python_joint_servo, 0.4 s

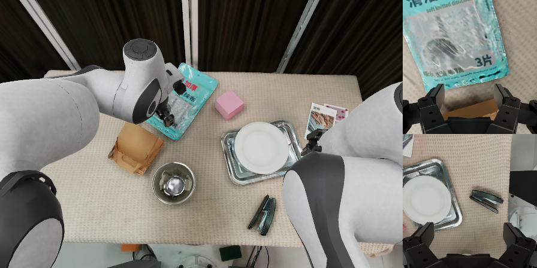R joints 1 -41 0 -153 1 112 46, 331 -243 316, 1 2 -100, -100 1 -1, 85. L joints -3 20 -9 -124 6 144 -15, 551 130 98, 0 1 -100, -72 -69 -1, 62. Camera 183 -21 892, 37 2 -93, 6 -100 1
right.servo_j([0.012, -0.722, -0.005, -2.668, 0.018, 1.958, 0.798])
right.gripper.move(0.085)
left.servo_j([-0.051, 0.342, -0.162, -2.171, 0.102, 2.507, -0.262])
left.gripper.move(0.062)

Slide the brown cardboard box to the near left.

left.servo_j([-0.048, 0.406, -0.134, -2.174, 0.099, 2.577, -0.295])
